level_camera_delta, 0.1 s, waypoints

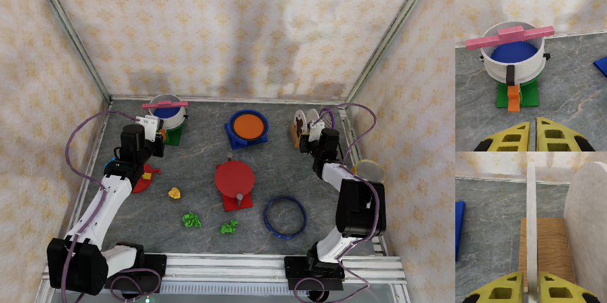R 331 880 583, -9 51 86, 99 -1 11, 6. L -228 771 505, 13 54 83, 99 0 -16, 0. Camera 995, 2 87 50, 100 -2 0

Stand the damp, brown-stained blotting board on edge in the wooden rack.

R500500502501501500494 L500500500
